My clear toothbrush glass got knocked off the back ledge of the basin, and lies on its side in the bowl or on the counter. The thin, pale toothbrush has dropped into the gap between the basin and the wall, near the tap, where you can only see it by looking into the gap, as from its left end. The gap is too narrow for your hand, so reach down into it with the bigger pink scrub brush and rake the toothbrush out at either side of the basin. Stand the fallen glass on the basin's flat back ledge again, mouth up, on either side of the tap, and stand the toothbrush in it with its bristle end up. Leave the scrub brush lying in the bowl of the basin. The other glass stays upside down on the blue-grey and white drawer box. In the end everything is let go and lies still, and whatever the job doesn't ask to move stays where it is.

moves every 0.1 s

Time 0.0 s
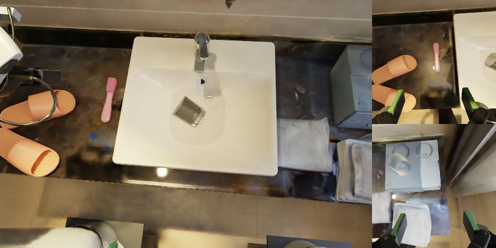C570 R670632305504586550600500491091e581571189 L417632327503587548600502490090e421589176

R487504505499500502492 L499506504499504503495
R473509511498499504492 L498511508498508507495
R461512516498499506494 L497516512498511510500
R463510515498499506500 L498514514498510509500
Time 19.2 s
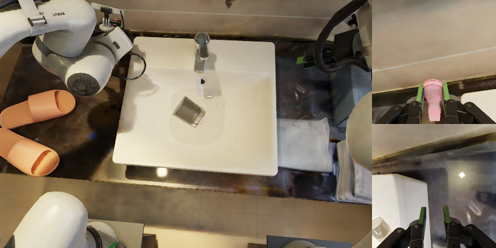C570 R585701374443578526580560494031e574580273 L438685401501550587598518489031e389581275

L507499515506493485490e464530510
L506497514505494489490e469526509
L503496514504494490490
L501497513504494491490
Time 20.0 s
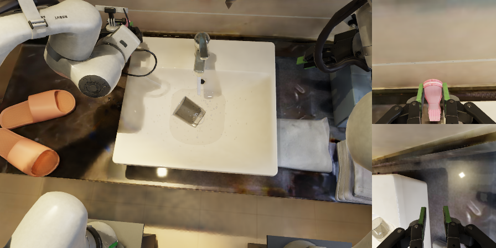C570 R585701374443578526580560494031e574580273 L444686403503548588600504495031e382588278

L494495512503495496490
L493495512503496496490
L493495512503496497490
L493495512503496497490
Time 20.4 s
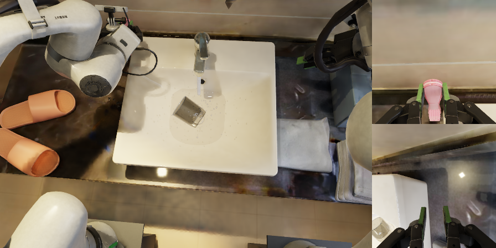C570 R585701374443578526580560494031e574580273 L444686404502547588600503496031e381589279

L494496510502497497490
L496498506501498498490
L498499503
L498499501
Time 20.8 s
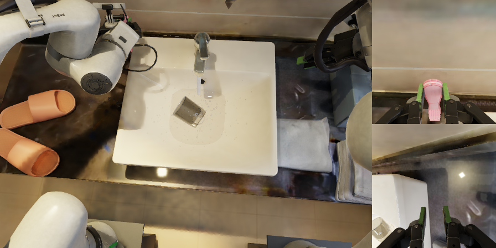C570 R585701374443578526580560494031e574580273 L443685406501546589600500499031e380591280

hold
L499498499
L499499499
Le497501498
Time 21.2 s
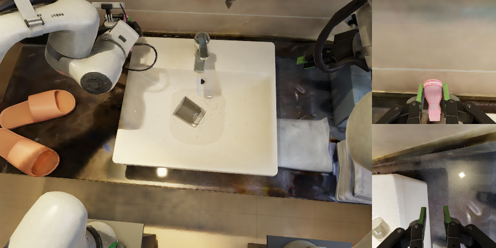C570 R585701374443578526580560494031e574580273 L443685407501546589600500499031e379591280

hold
hold
L500501498
L500502498
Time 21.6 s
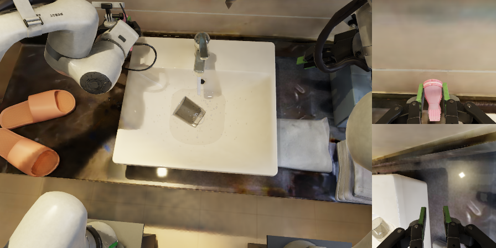C570 R585701374443578526580560494031e574580273 L443684407501545589600501499031e379591279

L500502498
L500501498
hold
hold
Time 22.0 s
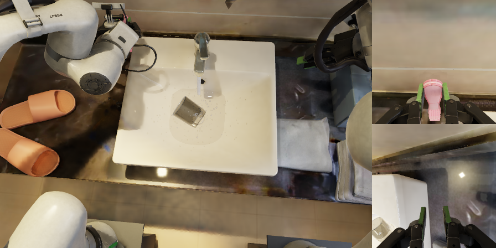C570 R585701374443578526580560494031e574580273 L443685406501546589600501499031e379591279

hold
hold
L515501500500503499490
L531502500499507498490
L542503500499510497490
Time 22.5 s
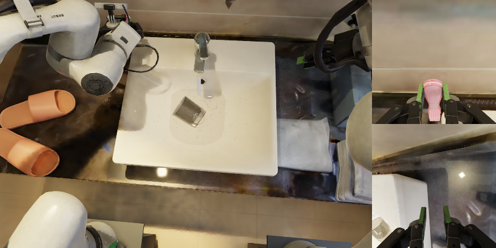C570 R585701374443578526580560494031e574580273 L446685405503546589600500496031e379592280

L551504500499511496490
L554505501498512496490
L548504502498510496490
L547505503499510496490e502519521
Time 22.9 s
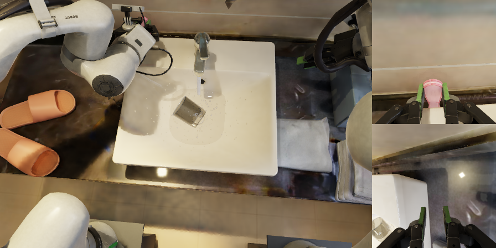C570 R585701374443578526580560494031e574580273 L460686404512546588599498488031e380595284

L544506503499509496490e501520520
L541507503499509496490
L530505504499507496490
L526505504499506497490
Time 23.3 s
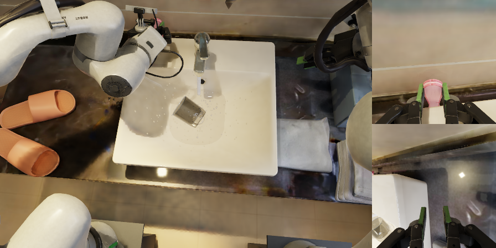C570 R585701374443578526580560494031e574580273 L470687403518546587598495482031e380599289

L523504504499506497490
L523503504499506498490
L522503503499505498490
L520503503499505498490e502511511
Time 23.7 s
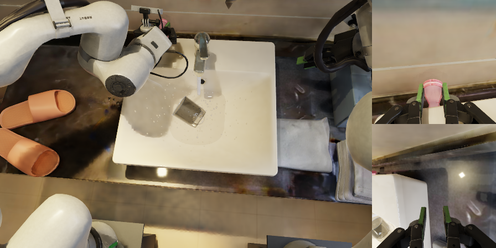C570 R585701374443578526580560494031e574580273 L475687403521546586598493480031e380602291

L519503503499505498490e502512510
L517503503499505498490
L517503504500504498490
L517503504500504498490
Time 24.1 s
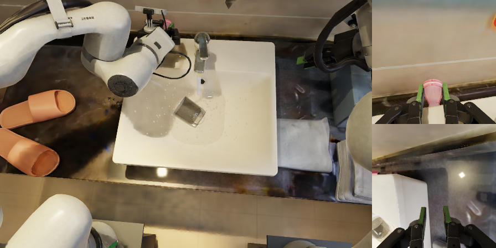C570 R585701374443578526580560494031e574580273 L477688403523546586597492478031e379604292

L514502504500504499490
L511502504500503499490
L509501504500503500490
L507501504
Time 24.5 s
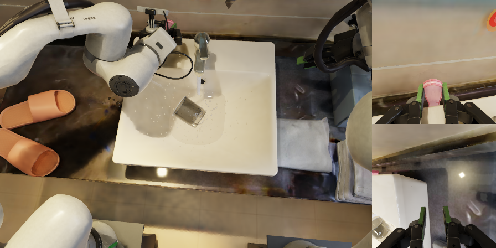C570 R585701374443578526580560494031e574580273 L479688403524546585597492477031e379605293

L507501504
L507501504
L507502503
L504503502
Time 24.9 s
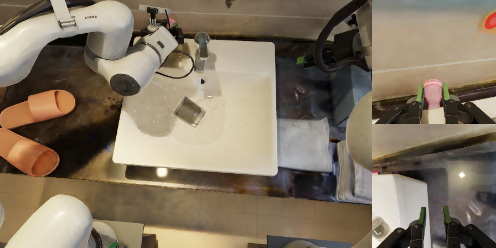C570 R585701374443578526580560494031e574580273 L481688403525546585597492476031e380605293

L502504501
L500502501
L499501500
hold
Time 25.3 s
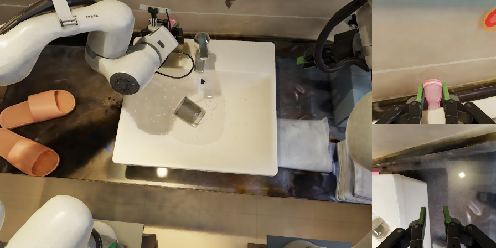C570 R585701374443578526580560494031e574580273 L481688404526546585596492475031e381605294

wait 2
L498504499500499500490
L496508498500498501490
L495510498500497501490
L496511498500497501490
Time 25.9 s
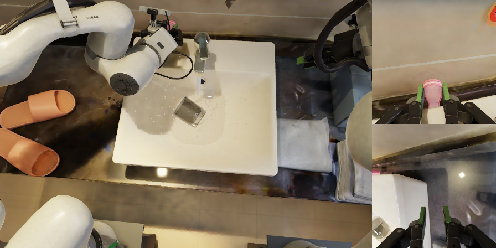C570 R585701374443578526580560494031e574580273 L480690404526547584596492475031e381605294

L497511498500497501490
L498509499501497500490
L498509499501497500490
L498509500501496500490
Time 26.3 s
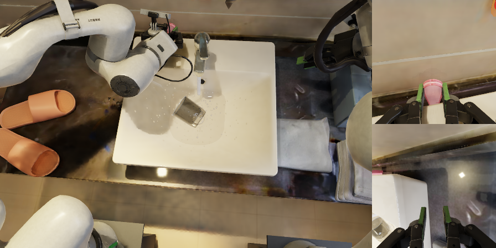C570 R585701374443578526580560494031e574580273 L480693403526548584596493474031e381606295

L498507500501496500490
L498506500501496499490e497508503
L498506499501496499490e496508502
L498506499500496499490
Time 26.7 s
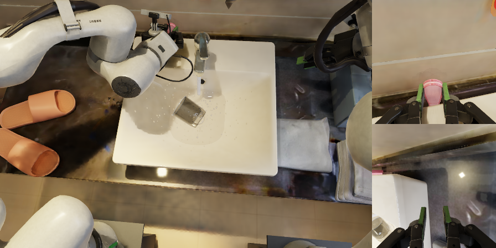C570 R585701374443578526580560494031e574580273 L480693404525547585597494475031e381607295

L498506499500496499490
L498506498500497499490
L498506497
L498506497
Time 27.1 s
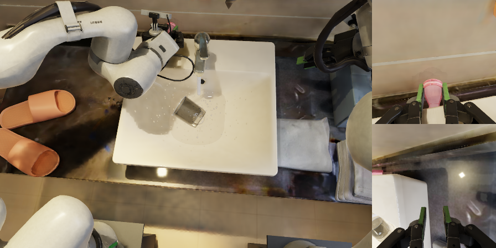C570 R585701374443578526580560494031e574580273 L480693404524546586597493477031e381608296

L498506496
L498506496
L498506495
L498506495
L498506495
L498506495
L498504496
L497501496
L494500496
L491499497
L483499497
L475499497498500501490
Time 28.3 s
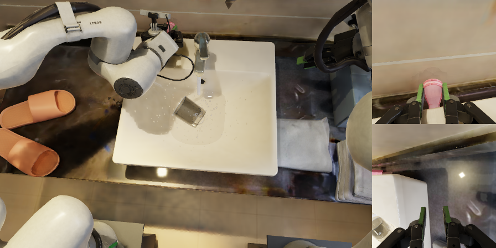C570 R585701374443578526580560494031e574580273 L479693405523545586597493478031e380608295

L467499497498500503490
L462499497498501504490
L458499496497501506490e484490480
L456498496497502508490e485488478
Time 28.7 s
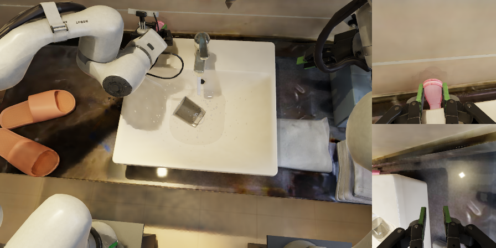C570 R585701374443578526580560494031e574580273 L469693406521547586598493480032e376608292

L456498496497502508490
L456498495496502507490
L457498495495502506490
L457498496495501506490
